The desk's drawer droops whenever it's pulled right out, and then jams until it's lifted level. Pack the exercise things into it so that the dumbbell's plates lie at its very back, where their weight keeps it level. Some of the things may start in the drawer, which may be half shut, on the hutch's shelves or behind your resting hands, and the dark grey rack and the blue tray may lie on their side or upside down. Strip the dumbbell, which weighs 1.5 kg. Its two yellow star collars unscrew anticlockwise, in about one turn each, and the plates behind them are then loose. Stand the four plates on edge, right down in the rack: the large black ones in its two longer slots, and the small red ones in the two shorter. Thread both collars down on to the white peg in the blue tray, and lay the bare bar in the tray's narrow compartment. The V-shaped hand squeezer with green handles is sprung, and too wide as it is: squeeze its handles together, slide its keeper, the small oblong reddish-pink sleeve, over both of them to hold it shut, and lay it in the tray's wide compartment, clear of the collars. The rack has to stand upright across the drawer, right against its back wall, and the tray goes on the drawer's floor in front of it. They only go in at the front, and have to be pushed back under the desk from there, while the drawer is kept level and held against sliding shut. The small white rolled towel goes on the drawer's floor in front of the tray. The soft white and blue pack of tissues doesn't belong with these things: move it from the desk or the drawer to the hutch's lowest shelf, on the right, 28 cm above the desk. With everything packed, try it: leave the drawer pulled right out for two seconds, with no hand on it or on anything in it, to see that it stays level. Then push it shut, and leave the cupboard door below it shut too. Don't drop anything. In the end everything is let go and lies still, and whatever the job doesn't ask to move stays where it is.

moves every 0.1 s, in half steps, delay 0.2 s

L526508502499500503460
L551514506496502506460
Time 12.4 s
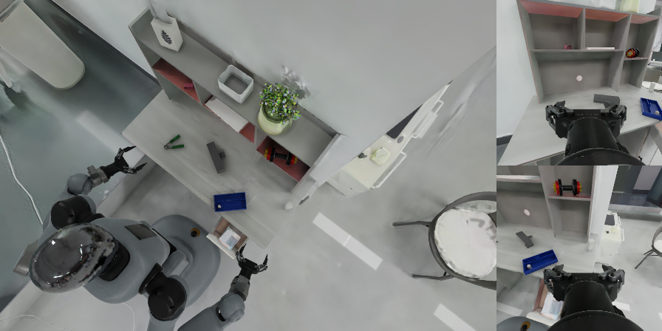C576 R512856247536560572590498456102e411814142 L376853357579526556558500418097e292810233

L598518509494504508460e467520564
L625526513494504513476e468536591
L647530503492508513488
L649528509494506513500
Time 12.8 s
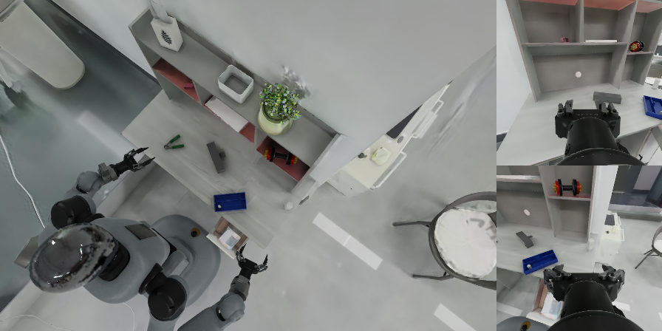C576 R512856247536560572590498456102e411814142 L395859360577536553557500418051e293818244

L647528511494506513500
L646530512492506513500e563588622
L639534512489506518500e578580630
L634538509488508521500
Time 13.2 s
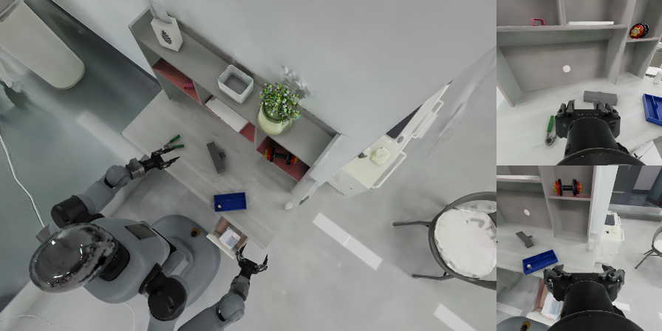C576 R512856247536560572590498456102e411814142 L424866363573548548554502416049e299831272

L627538512487508525500
L610552513487510536500e551396850
L596562516481510549500e617364826
L584568529478510560500e670332791
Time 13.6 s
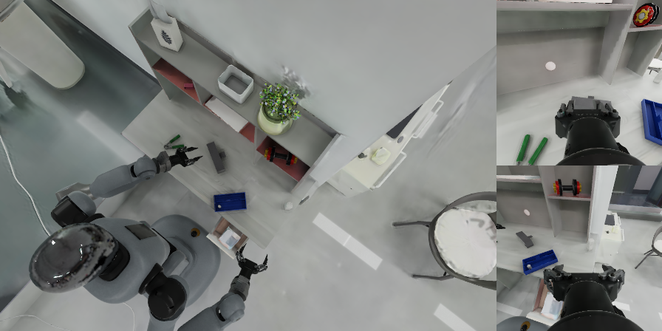C576 R512856247536560572590498456102e411814142 L448870362570560539550498413049e310830310

L560570539473512575500e717268760
L543570547468514585500e769196715
L522558564473512583500e785168649
L506540591483506580500e800156576
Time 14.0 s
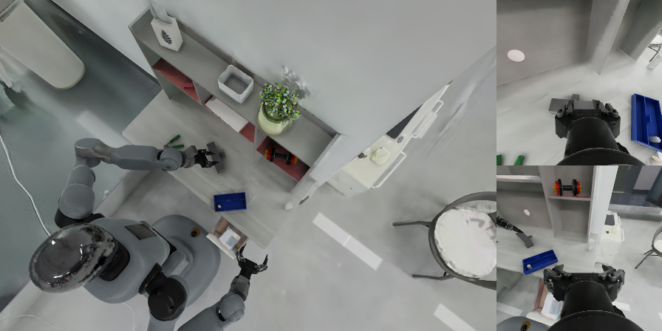C576 R512856247536560572590498456102e411814142 L465882355553583517539493408049e337805350

L485510625498496558500e722226531
L480482648510490537500e639306504
L485472632517488518500e559396495
L495488553508496504500
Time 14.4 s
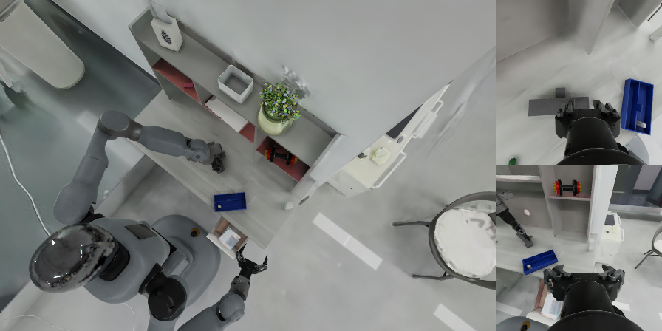C576 R512856247536560572590498456102e411814142 L466888360524597504536495407049e368774363

L495506497
L495504497
L496504499
L496504499
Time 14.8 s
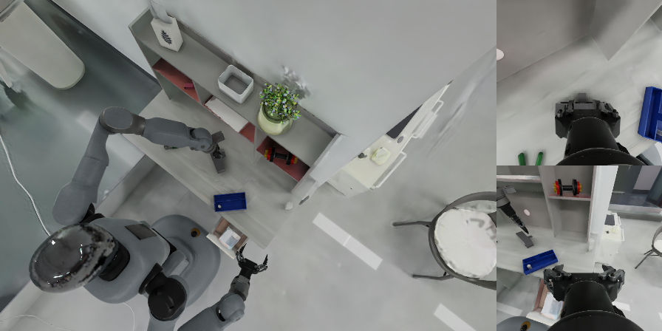C576 R512856247536560572590498456102e411814142 L466886366522597508538499407049e374764363

L497502499
hold
hold
L496502501
L496502501
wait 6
L506522504
L510544509
L511554509e542512486
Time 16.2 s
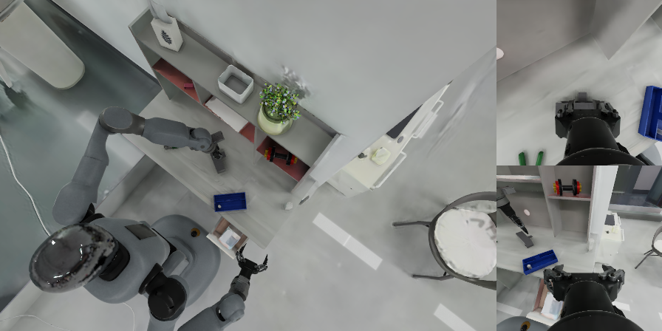C576 R512856247536560572590498456102e411814142 L466889367522597507537499407049e376765362

L514552510e547506484
L510532511
L506518511
L506508504502498499460e519492494
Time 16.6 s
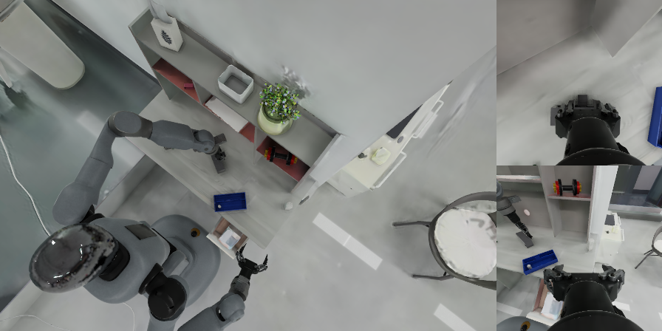C576 R512856247536560572590498456102e411814142 L468898367522597507537499407049e381767360

L506502500502498499460e519488494
L505496503502500499464
L505496503500500500473
L505494503500500500473
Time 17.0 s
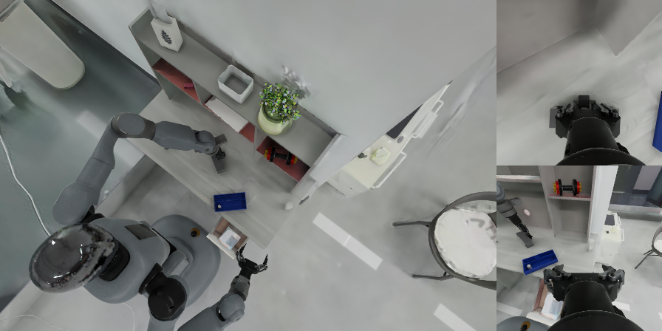C576 R512856247536560572590498456102e411814142 L467900368521597508538499408028e383767359

L507494502502500499473
L507494502
L506494500
L506496500
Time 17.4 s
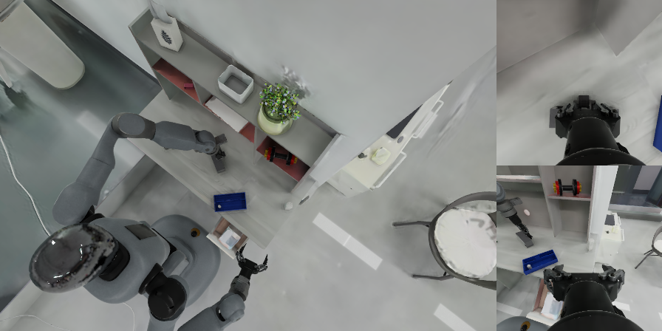C576 R512856247536560572590498456102e411814142 L467900368521597508538500408028e384767359

L507496502
L507496502
L507496502
L505496503
L505496503
L504496501
L504496501
L504496501
L504496501
L504496501
L504496501
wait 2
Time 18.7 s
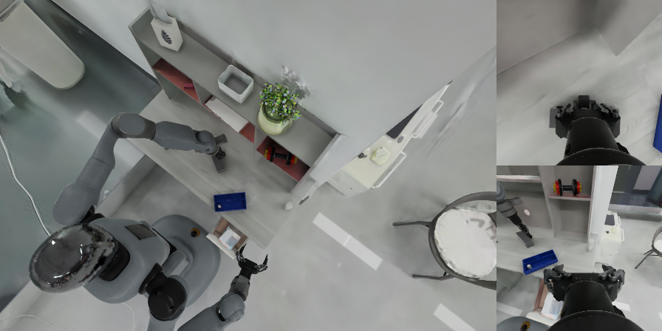C576 R512856247536560572590498456102e412814142 L468899368521597509538500408028e384766359

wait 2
R505488521497492492460 L500480500
R511478545492482484460 L500460500
R520456584488466470460e634502472 L492448494503500490490
R527442611483456462471e688494474 L485446486506500481490e448440515
R528434626479450456483 L461460465512502462490e401458525
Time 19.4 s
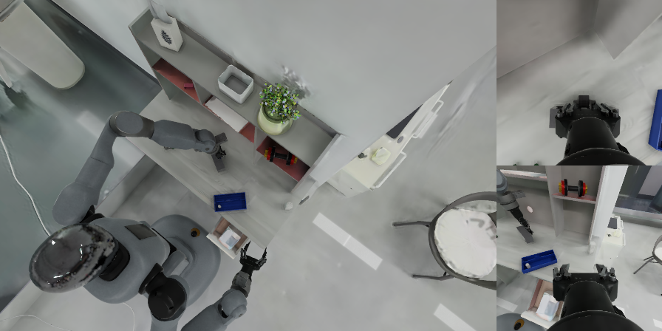C576 R515852256534560573594486468061e427814140 L469892369525596511539500408028e378762361

R530430631481448456492 L445468451520504447490
R533432628480448454500 L421484428519504443490
R536436625478448455500 L429482416518506441490
R536436625478448455500e719342580 L429484421517504439490
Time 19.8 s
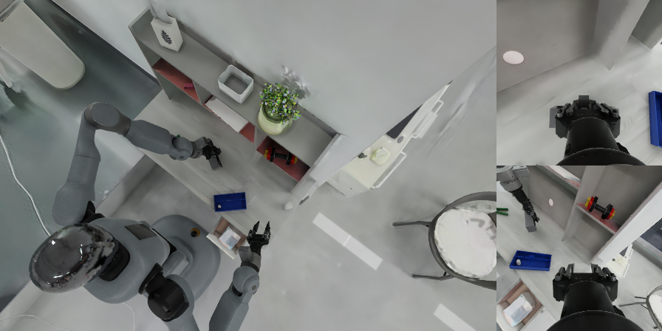C576 R521839282526561575589454506044e469806143 L461882365558577525538501408028e358760365

R544434622478450453500e672392609 L428484431519502439490e406598490
R550436616477452451500 L426488438520500440490e415618480
R544426637477446451500e594552679 L428488448518498441490
R546412655478442446500e590544708 L443502462516498452490
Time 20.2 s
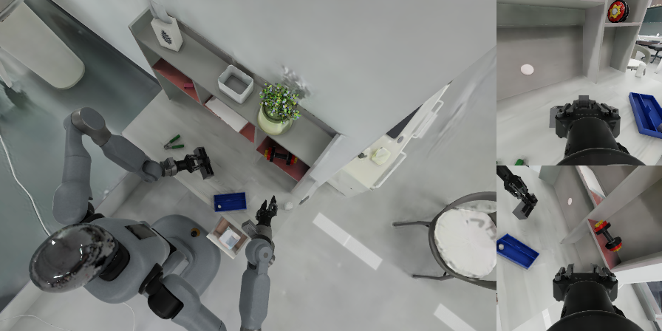C576 R526829303519566573565436540044e503792163 L448876352587537533536500407028e337777363

R546408662477440444500e580514718 L452518478513498464490e374636416
R537426627484456459500e555488667 L469532496509496478490e381614410
R525448580492476477500 L476546510507496489490e415588419
R515482533494490489500 L485550511
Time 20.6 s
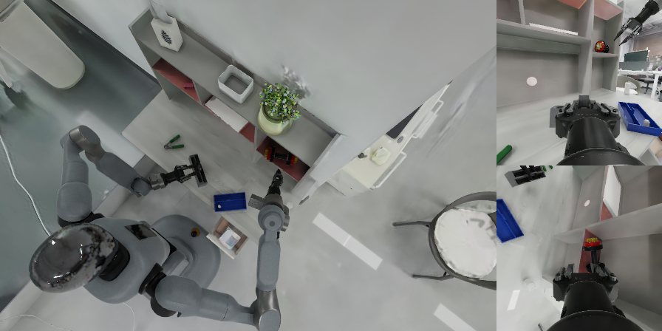C576 R533814330515570570521429567044e515797191 L441877344594507535535498406028e322799353

R504494513 L491542510
L498526501
Re504486492 L497520499
Re504486492 L500508500
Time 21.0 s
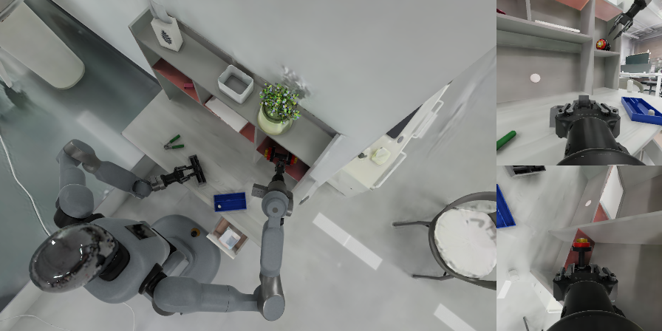C576 R535812335515571569515430569044e518795201 L439885346593506536536499407028e314810343

R505500496
R504500499 Le493504492
Le493504492
L497502499
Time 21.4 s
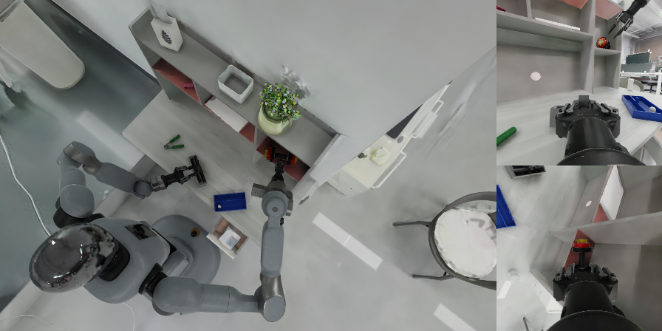C576 R535812335515571569515430570044e519793200 L439886346593505536536499407028e313811342

L497502499
L497502499
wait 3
R504514513 L499502498
R507530527 L499504498
R505546540 L500504500500500500521
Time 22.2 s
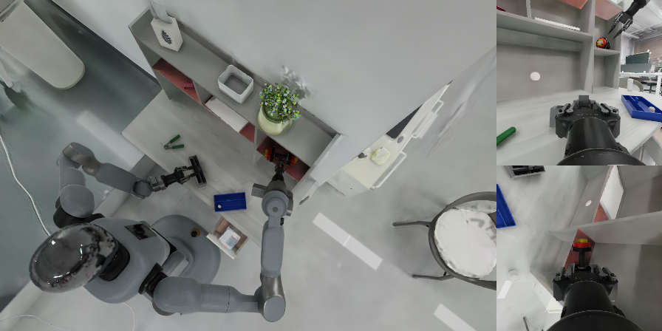C576 R536813335516571569515429569044e518794201 L439886346593505536536499407028e312812341

R507554544 L502502499500500500521e485512482
R505550539 L502500499499500498518e482512479
R503542533 L498502501500498500506
R501528523 L493488498
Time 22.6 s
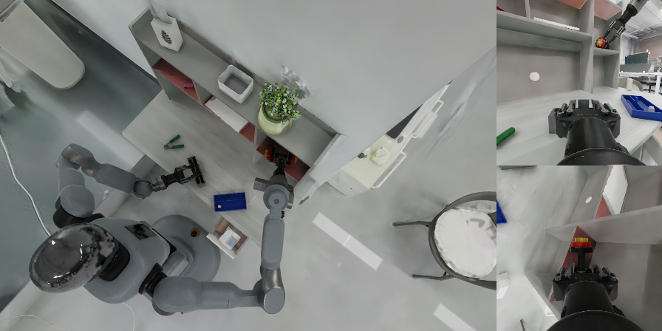C576 R538821343516571569515429569044e518797206 L439887346593505535536499407047e311812339

R499520515 L487474494
R498510507500500500460 L480456490e456474488
R497506503501500502460 L477442487e448466484
R496502501501500502468 L479446488
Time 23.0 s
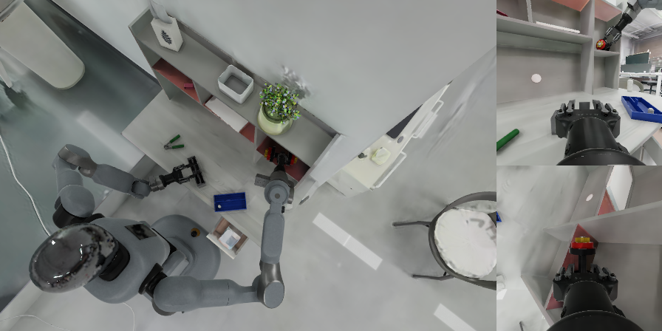C576 R538825347516571569515429569032e517798209 L436882346593505536536500407048e306810338

R496502501500500500479 L487458487
R496502501500500500479 L495480491
R496502501500500500479 L498494494
R496502501
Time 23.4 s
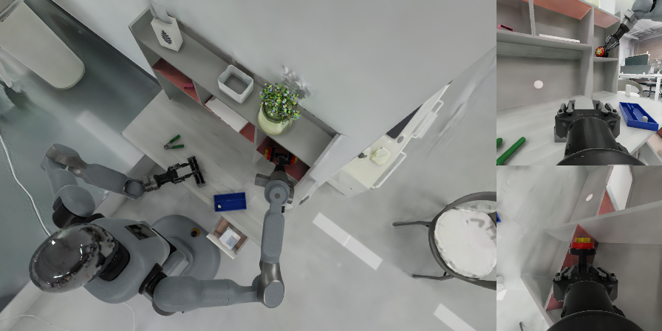C576 R538825347516571569515429569022e517798209 L433873344593505536536500407048e300805337

R496502501
R496502501
R496502501
R496502501
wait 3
R496486499
R495470497
R495452497
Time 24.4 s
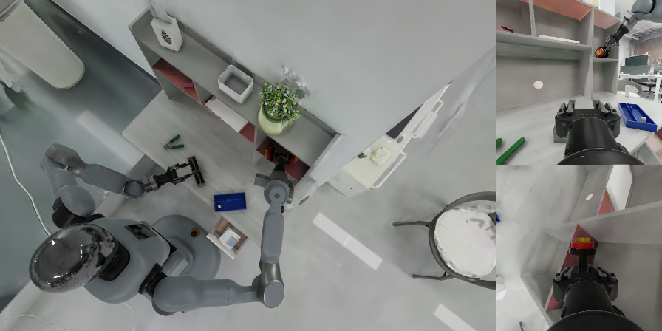C576 R538825347516571569516430569022e517798210 L433873344593505536536500407048e300804337

R500436500
R493428492508500497490
R483422482509500497490
R469434458509500495490
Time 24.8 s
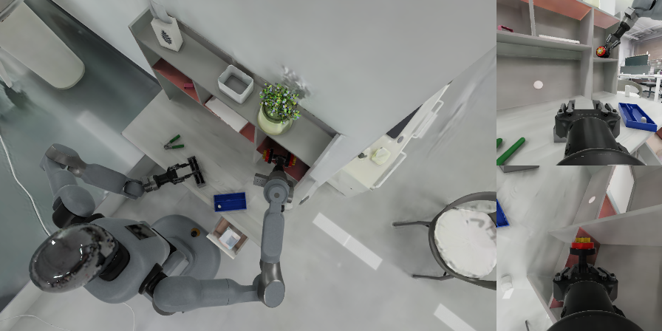C576 R535822344514574566517433572022e518796208 L433873344593505536536500407048e300804337

R457444443509500495490
R444460441509498495490
R438470449511498494490
R427496485521496495490
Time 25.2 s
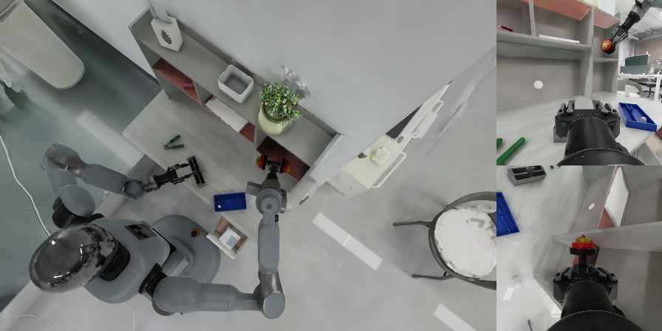C576 R524817331514573567517431571022e517796197 L433873344593505536536500407048e300804337

R418520515530494496490
R408544529531494498490
R406552534534494499490
R402554540534494499490
